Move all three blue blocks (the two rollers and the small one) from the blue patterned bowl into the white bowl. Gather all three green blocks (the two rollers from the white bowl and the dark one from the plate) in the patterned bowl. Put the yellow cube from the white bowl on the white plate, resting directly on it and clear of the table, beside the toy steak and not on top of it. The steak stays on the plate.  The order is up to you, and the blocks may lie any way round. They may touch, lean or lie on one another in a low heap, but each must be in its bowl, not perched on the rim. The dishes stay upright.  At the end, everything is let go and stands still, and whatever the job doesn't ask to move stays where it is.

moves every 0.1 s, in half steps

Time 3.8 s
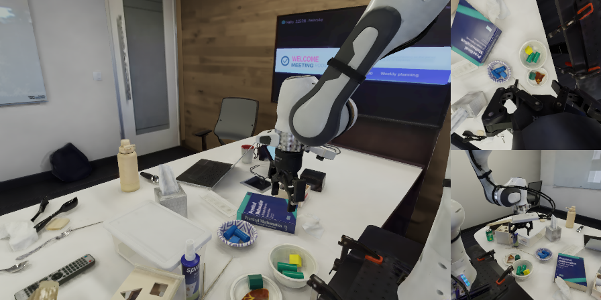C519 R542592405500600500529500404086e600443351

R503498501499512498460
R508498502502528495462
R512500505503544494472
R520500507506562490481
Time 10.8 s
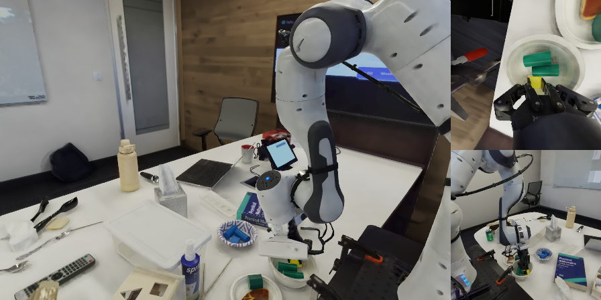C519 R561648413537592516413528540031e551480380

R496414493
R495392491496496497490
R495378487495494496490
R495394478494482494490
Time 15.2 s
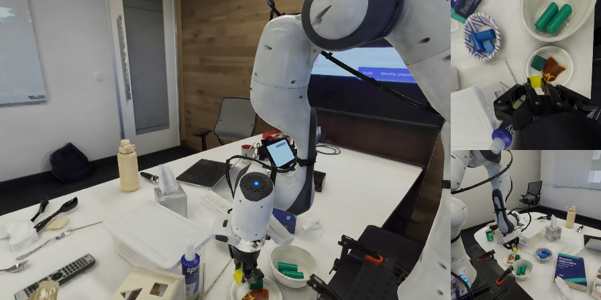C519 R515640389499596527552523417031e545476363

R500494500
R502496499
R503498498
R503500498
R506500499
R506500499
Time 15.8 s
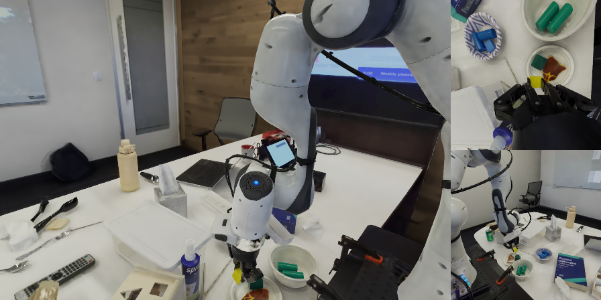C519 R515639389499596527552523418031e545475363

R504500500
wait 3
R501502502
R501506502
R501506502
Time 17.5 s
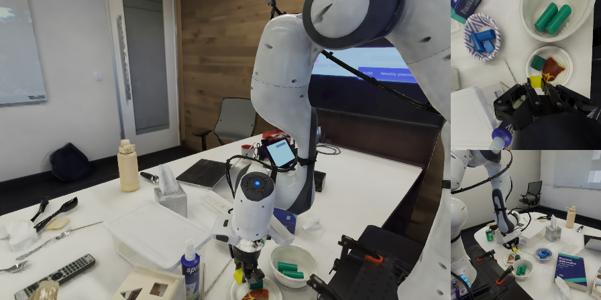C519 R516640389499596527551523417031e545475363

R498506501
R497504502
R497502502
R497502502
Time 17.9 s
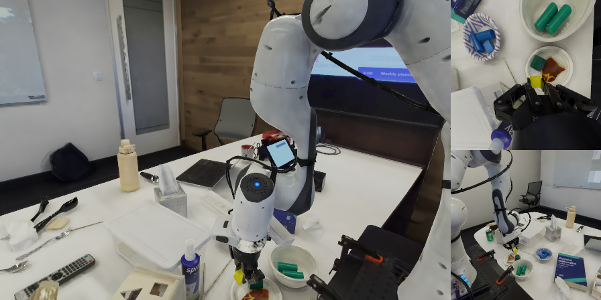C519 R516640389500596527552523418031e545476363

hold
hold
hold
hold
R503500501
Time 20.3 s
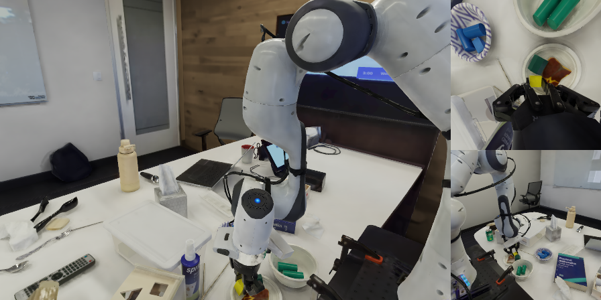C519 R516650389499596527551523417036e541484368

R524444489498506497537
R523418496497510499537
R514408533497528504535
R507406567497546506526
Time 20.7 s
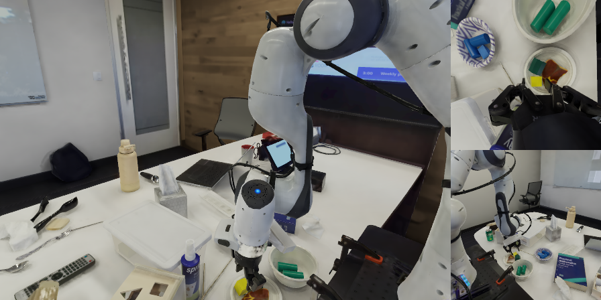C519 R517644392501596527543524413060e545479368

R503428608494564510518
R498452633489576513509
R496472651485584515500
R491484661484586516500
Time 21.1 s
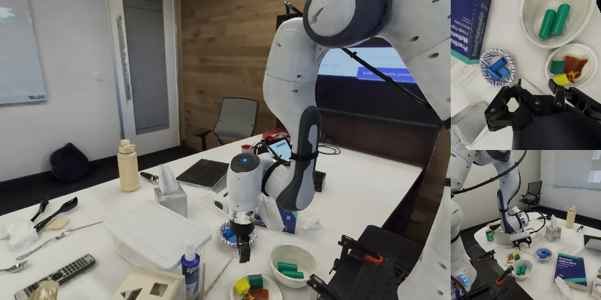C519 R516637412505597522503522403074e554475377

R485490666484586516500
R478496663484586516500
R473504645482578512500
R471512630481570511500
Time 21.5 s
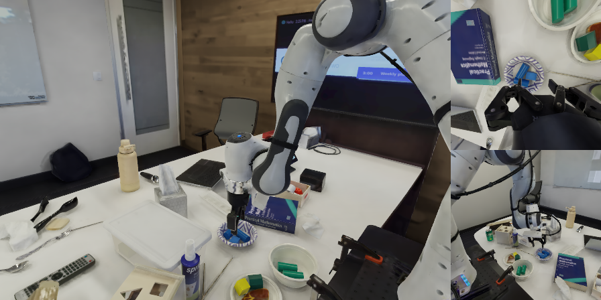C519 R515634438505599513457514411074e565478392

R471526596484552509500
R475538571485540506500
R481552536490522503500
R484558516492512502500
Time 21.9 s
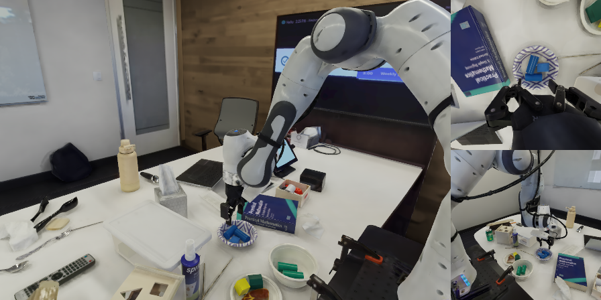C519 R513638450504600508439508421074e568485400

R488556502494504501500
R490550499
R491536500
R490526503
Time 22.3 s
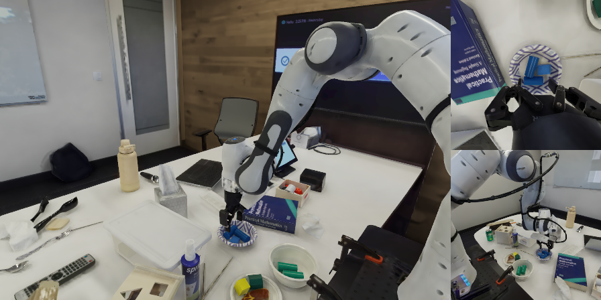C519 R512645449505600505438507422074e567491402

R490514503
R490508503
R492504502
R492504502
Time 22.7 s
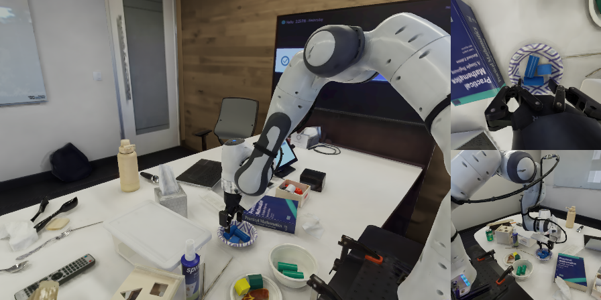C519 R512646449504600505438507422074e567492402

R494504501
R494504501
R494504501
R497504502
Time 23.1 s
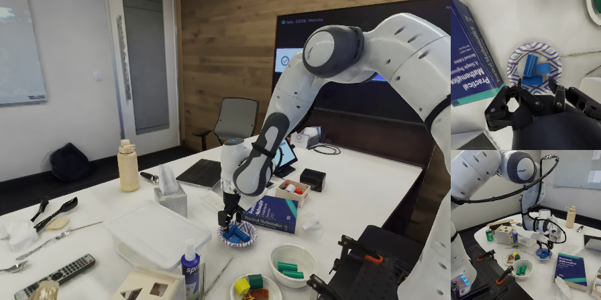C519 R511646449504600505437506422074e566492402

R500502504
R502502503
hold
hold
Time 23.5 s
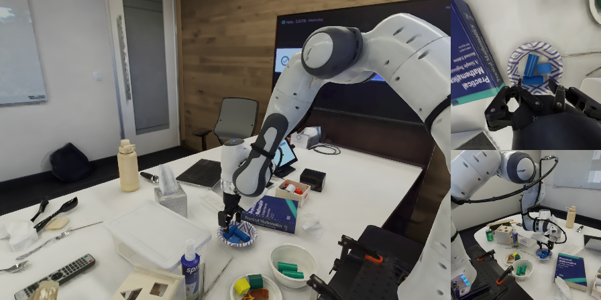C519 R511646450504600505438506422074e565492402

hold
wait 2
R501500502497496502500
R502500503493494504500
R503508505490492506500
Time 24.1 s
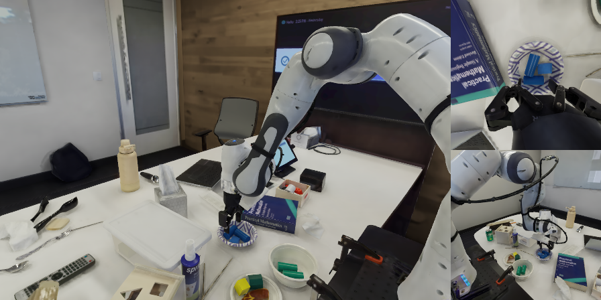C519 R511646450503600505440505420074e566493402

R505516504487490509500
R504524503488494507500
R502528499491496505500
R496528497495500503500
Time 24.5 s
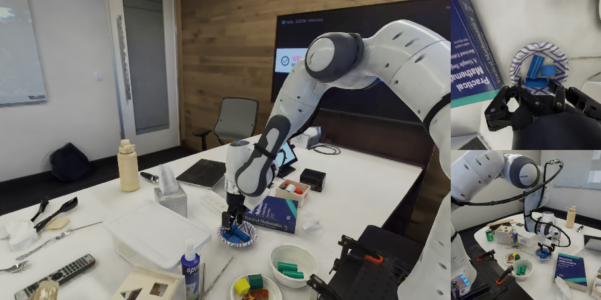C519 R513650451500600501443501418074e569496406

R490526494
R488520495
R489514497
R490508499
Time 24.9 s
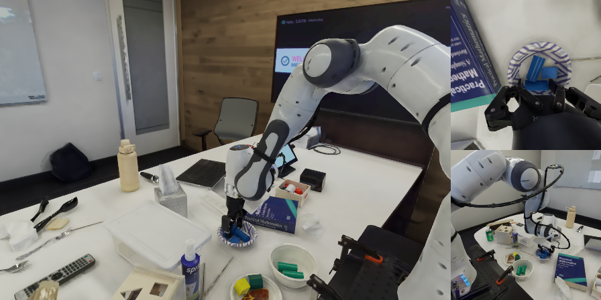C519 R513653451500600500442500418074e569498406

R490502499
R492498498
R492498498
R494498497
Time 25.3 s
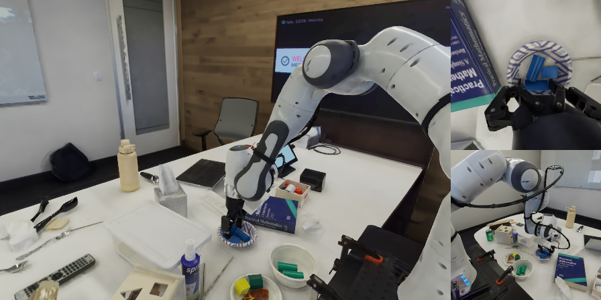C519 R512653451500600500443500418074e569499407

R495498498
hold
hold
hold
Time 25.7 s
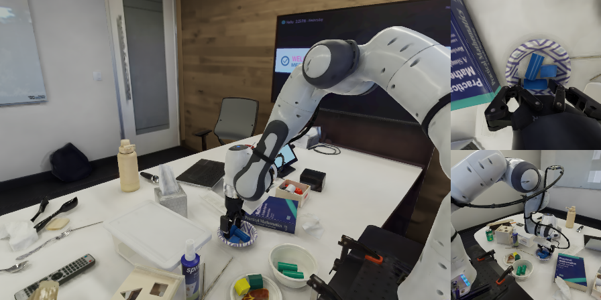C519 R512653451499600500443499418074e569499407

hold
hold
hold
hold
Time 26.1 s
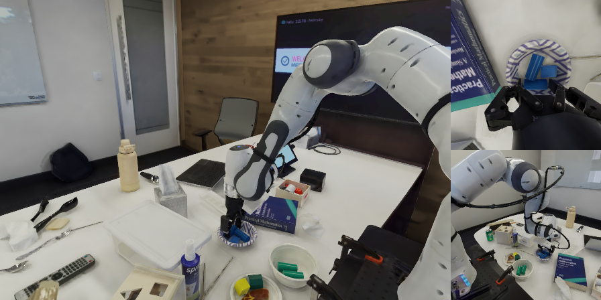C519 R512653451499600499442499418074e569499407

hold
hold
R502500499499498498460
R502500499499498498460
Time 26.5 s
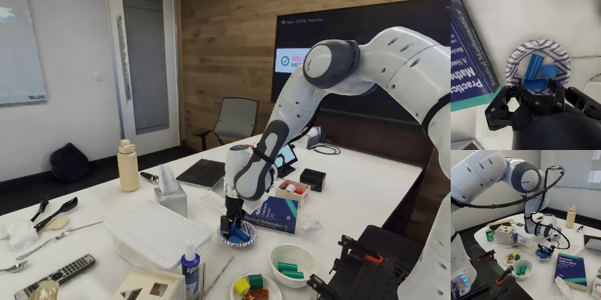C519 R512653451499600499442499418067e569499407

R502500499499498498460
R502500499499498498460
R508484493498498497460
R515468485496500497460
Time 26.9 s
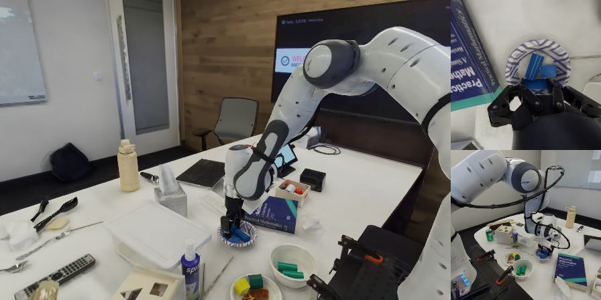C519 R512653450499600499443499418060e569499407

R516434484498502497460
R521402484498504497490
R544376464498520497490
R567362443498538497490
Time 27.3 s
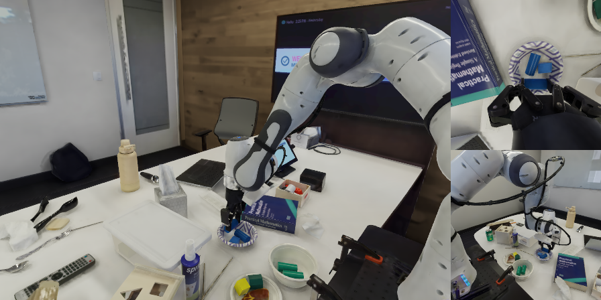C519 R512646451499600498441498419060e572493406

R602374412500562496490
R626388389500580496490
R643418375503592498490
R650442371506600499490
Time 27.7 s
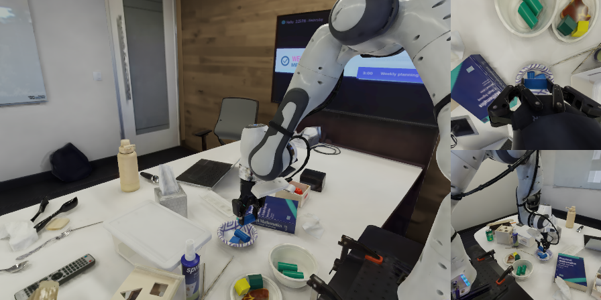C519 R527632438500600497415499447060e577475397

R651458368506602499490
R645466369506602499490
R629468383505596502490
R618468396507590501490
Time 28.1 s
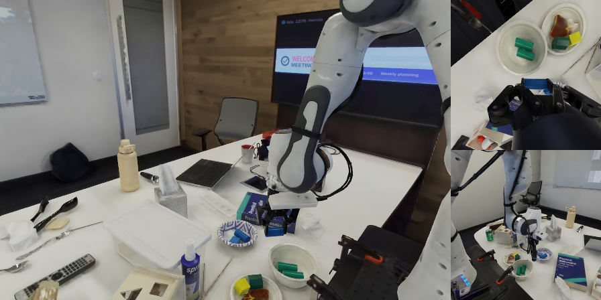C519 R547631421501600497400501492060e577466388

R592478419507572501490
R573490437507558501490
R544506460506538503490
R527518478506526503490
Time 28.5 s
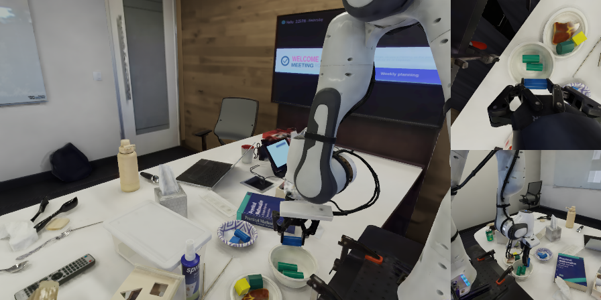C519 R556631413501600498401501515060e577464386

R516526491505516502490
R512532498505512502490
R507528501505510502490
R505520504505510502490
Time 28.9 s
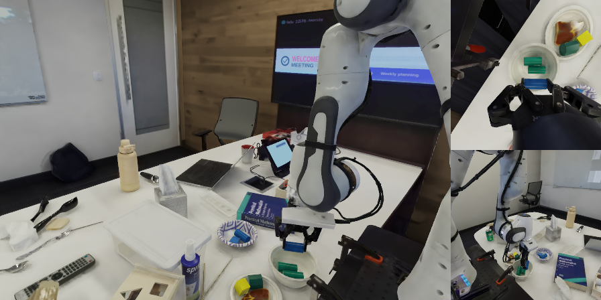C519 R558636411500600498402500518060e574468389

R504512507504510500490
R502504508504510500490
R502498508507510501490
R504496507505508502490
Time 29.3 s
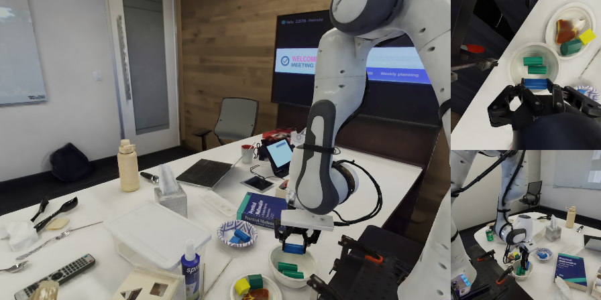C519 R558637411500600498402501519060e574469390

R503494505505508502490
R505494504504508500490
R505496502504508500490
R503496498
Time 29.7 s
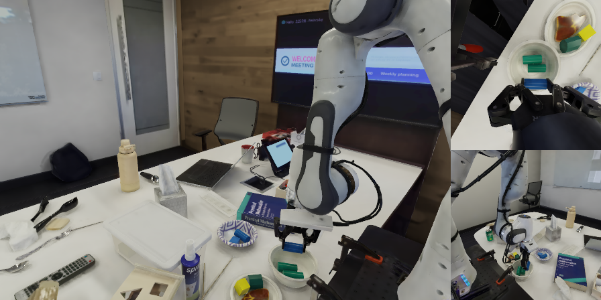C519 R558637412500600499402500521060e573469390

R504496495
R504498495
R503498498
R502498499
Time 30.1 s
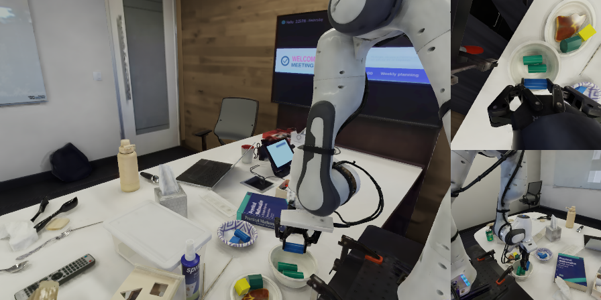C519 R558637412500600500403500523060e572469389

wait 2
R497504499
R496510500
R493522499
R490536499
R491546500
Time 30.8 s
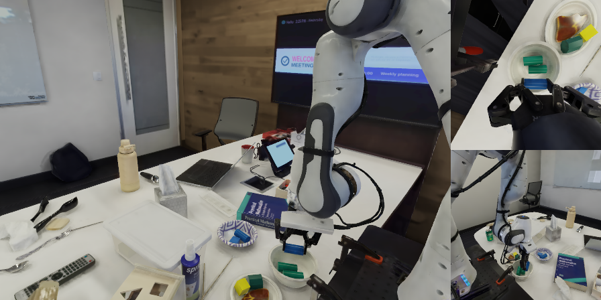C519 R558639411500600500403500523060e571471390

R490554503
R490554508
R490554508
R490544508
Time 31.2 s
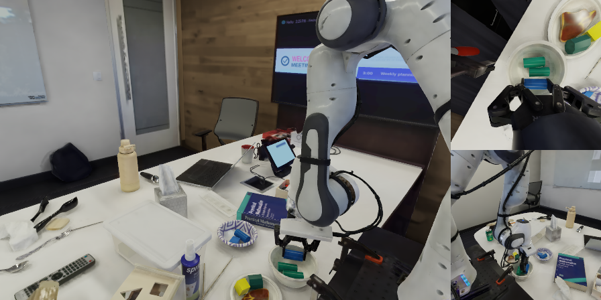C519 R558644411500600500403500523060e569476393

R490536508
R490526508500498500514
R489518509500498500506
R490512506500498500506
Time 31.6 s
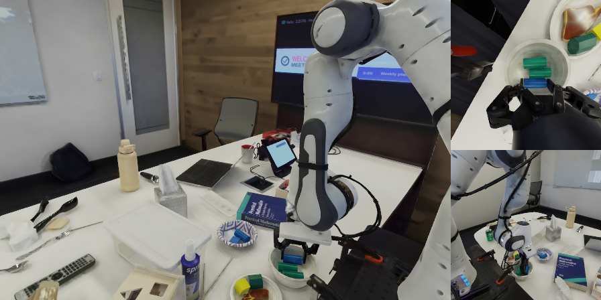C519 R558647411500600500403500523065e567479394

R490510506
R491510505
R492510507
R494510506
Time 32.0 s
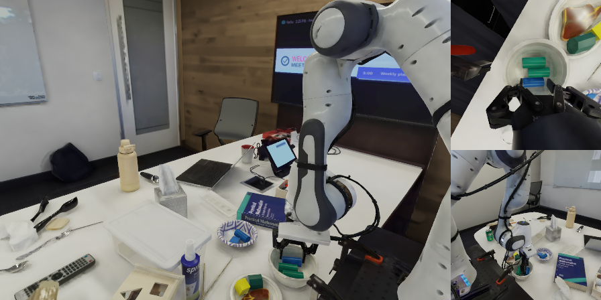C519 R557647411500600500403500522066e567479395

R497508502
R498506501
hold
hold
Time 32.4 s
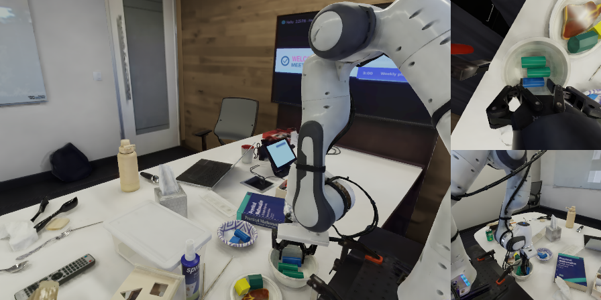C519 R557648412500600500403500522066e567480395

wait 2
R504482491
R509466484496500497500
R505438481497496502508
R504410477499494507508
R497394474501490513507
R500388470501486518500
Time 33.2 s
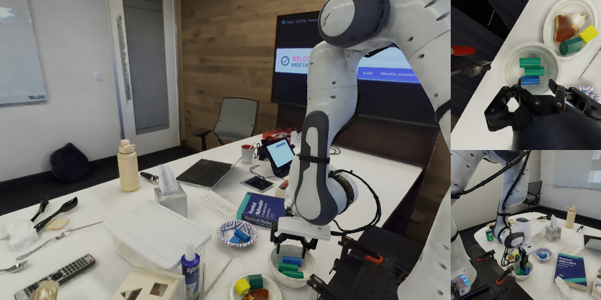C519 R555640410496600501402496521074e570474392

R503420473502486517500
R507452476502486515500
R509490479501490511500
R505516481502492508500
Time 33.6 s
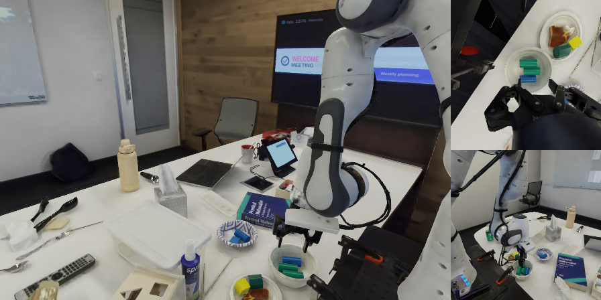C519 R555634409491600501402491517074e577468391

R503530485501494506500
R502536487500494504500
R501532493499494503500
R498524501
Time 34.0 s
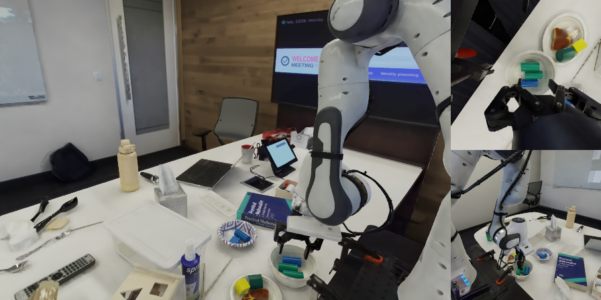C519 R556639407490599501402490516074e575473395

R497512504
R497504504
hold
hold
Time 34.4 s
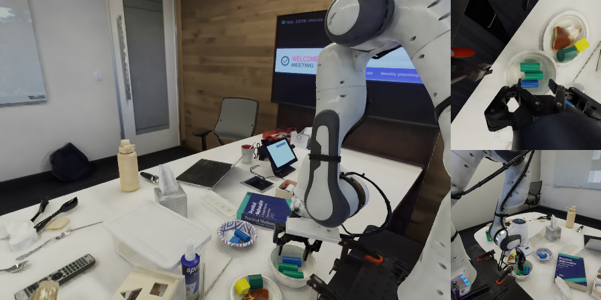C519 R555640407490599501402490516074e575475396

hold
hold
hold
R506500499
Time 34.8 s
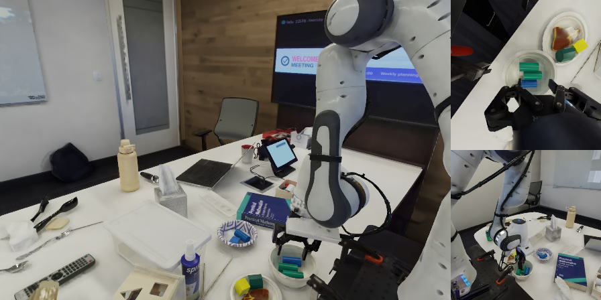C519 R555640407489599501402489514074e575475396

R507500501
R506500499
R503498498
hold
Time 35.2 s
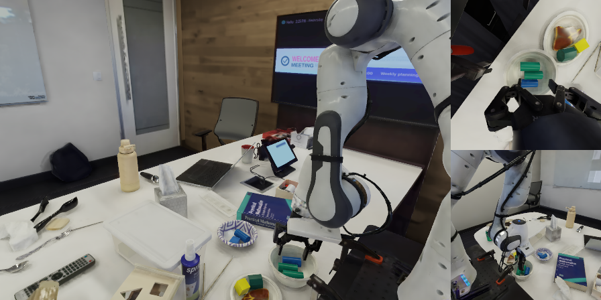C519 R555640407489599501402489514074e575475396

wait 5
R497498499500500496500
R495498498501498493500
R491506496500498488500
R491514496498498485500
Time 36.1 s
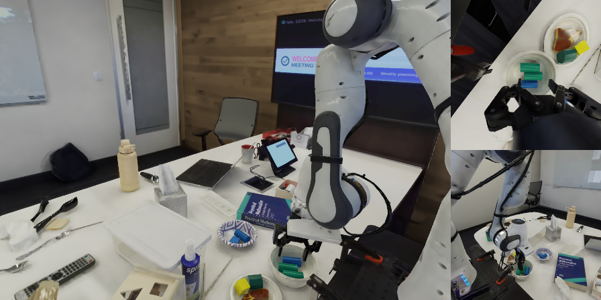C519 R555641406490600501401490512074e573475395

R493524499499500487500
R493532504499502489500
R498542508498504492500
R502550508499506494500
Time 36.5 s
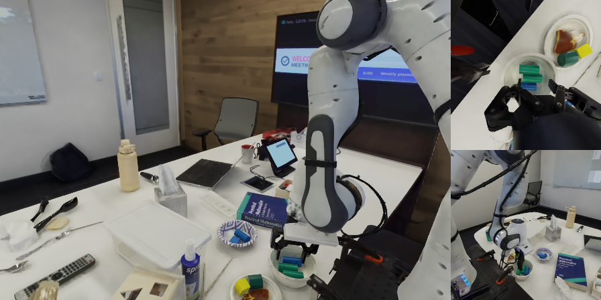C519 R554643405493600501401493510074e569477394

R502554508499506494500
R499554510500506496500
R494550510501506497500
R494544510
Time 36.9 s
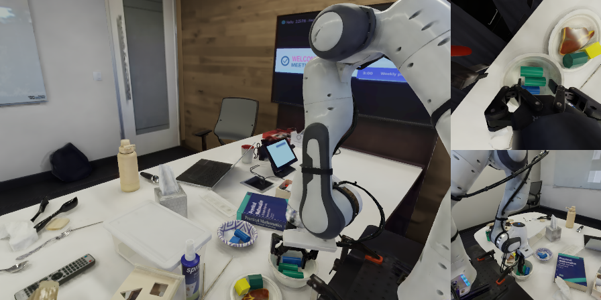C519 R555648405494600500401494510074e567481396

R494536510
R494528510
R494522510
R494516510
